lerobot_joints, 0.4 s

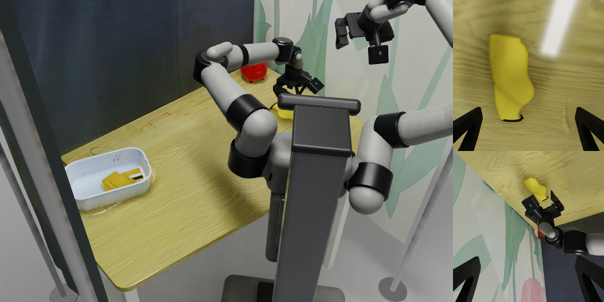R joints -24 127 58 -115 58 -73 -86, 309 -92 440, 47 17 -87, -34 94 1, 89. L joints -89 33 -76 -90 6 14 -78, 517 50 103, 0 -2 -100, -84 54 -1, 87. Torso joints 429. Base. Camera -797 81 1031, 73 11 -67, 15 -99 0
{"right_j1.pos": -23.8, "right_j2.pos": 126.9, "right_j3.pos": 57.7, "right_j4.pos": -115.4, "right_j5.pos": 58.2, "right_j6.pos": -73.2, "right_j7.pos": -86.0, "right_grip.pos": 99, "left_j1.pos": -89.4, "left_j2.pos": 33.5, "left_j3.pos": -76.3, "left_j4.pos": -90.2, "left_j5.pos": 6.4, "left_j6.pos": 13.9, "left_j7.pos": -77.9, "left_grip.pos": 97, "t1.pos": 429.5, "forward.pos": 0.0, "left.pos": 0.0, "turn_left.pos": 0.0}

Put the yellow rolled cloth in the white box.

{"right_j1.pos": -23.8, "right_j2.pos": 126.9, "right_j3.pos": 57.7, "right_j4.pos": -115.4, "right_j5.pos": 58.2, "right_j6.pos": -73.2, "right_j7.pos": -86.0, "right_grip.pos": 99, "left_j1.pos": -88.2, "left_j2.pos": 30.4, "left_j3.pos": -75.9, "left_j4.pos": -87.7, "left_j5.pos": 5.6, "left_j6.pos": 14.6, "left_j7.pos": -78.2, "left_grip.pos": 97, "t1.pos": 429.5, "forward.pos": 0.0, "left.pos": 0.0, "turn_left.pos": 0.0}
